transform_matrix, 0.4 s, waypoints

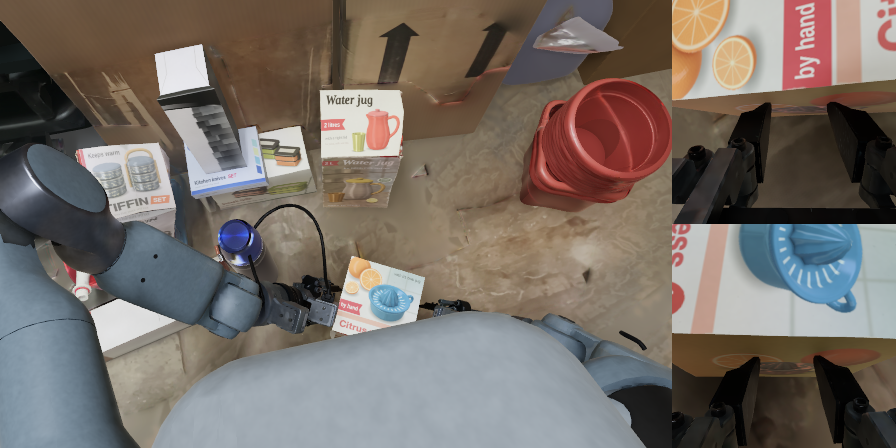R 183 -178 98, 37 52 -77, 89 -43 14, 36. L 250 -30 99, 3 -59 -81, -84 42 -35, 36. Camera 95 7 1180, 27 -6 -96, -21 -98 0
right matrix: 0.261 0.891 0.372 0.183 0.734 -0.433 0.522 -0.178 0.627 0.137 -0.767 0.098; gripper: 0.036
left matrix: -0.546 -0.837 0.034 0.250 -0.686 0.423 -0.592 -0.030 0.481 -0.346 -0.806 0.099; gripper: 0.036

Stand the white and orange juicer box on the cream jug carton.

right matrix: 0.264 0.884 0.386 0.191 0.720 -0.447 0.530 -0.168 0.641 0.138 -0.755 0.104
left matrix: -0.538 -0.842 0.037 0.246 -0.683 0.410 -0.604 -0.039 0.493 -0.351 -0.796 0.103
